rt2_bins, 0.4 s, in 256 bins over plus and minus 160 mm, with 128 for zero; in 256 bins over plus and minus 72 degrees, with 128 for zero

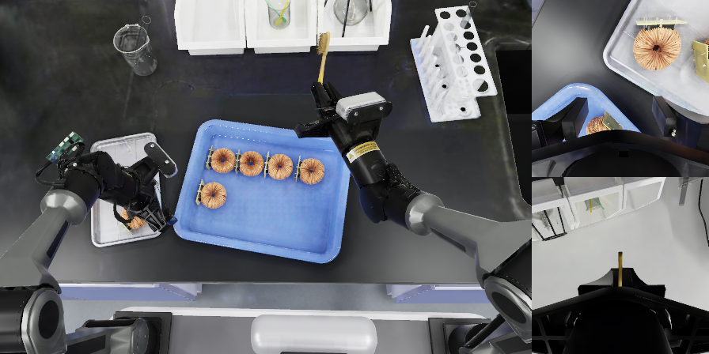R 409 -45 222, 91 40 -5, -37 88 30, 4. L 249 276 73, 8 -15 -98, 73 68 -4, 74. Camera 2 4 856, 36 7 -93, 2 -100 -7

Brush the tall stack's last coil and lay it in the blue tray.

0 110 154 108 133 134 135 255 124 141 128 128 128 142 33
